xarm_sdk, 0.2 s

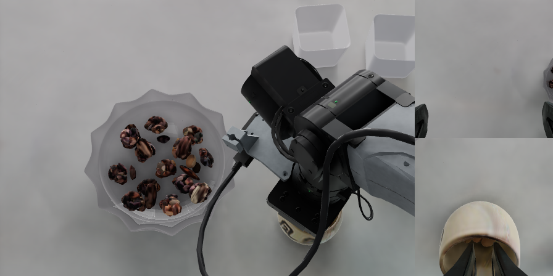R 231 -104 63, -2 -2 -100, 81 -59 0, 17. L 273 328 306, 46 1 -89, 1 -100 -1, 98. Camera 63 11 772, 32 0 -95, 1 -100 0
right.set_servo_cartesian([230.8, -103.7, 63.2, -179.8, 1.7, 54.1])
right.set_gripper_position(147)
left.set_servo_cartesian([272.9, 328.4, 306.2, -179.6, -27.2, 0.2])
left.set_gripper_position(850)

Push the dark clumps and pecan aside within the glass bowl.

right.set_servo_cartesian([233.2, -101.7, 67.8, -179.6, 1.7, 54.1])
right.set_gripper_position(145)
left.set_servo_cartesian([272.9, 328.3, 306.3, -179.6, -27.2, 0.2])
